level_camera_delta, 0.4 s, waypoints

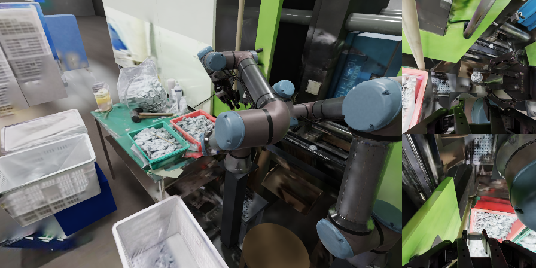R 246 557 1031, -31 71 64, -78 19 -59, 29. L 174 513 1016, 50 86 -10, 59 -42 -68, 38. Camera 823, 0 56 83, 100 0 0

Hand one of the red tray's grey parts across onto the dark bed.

R640574550481568512489 L500500500500500500499
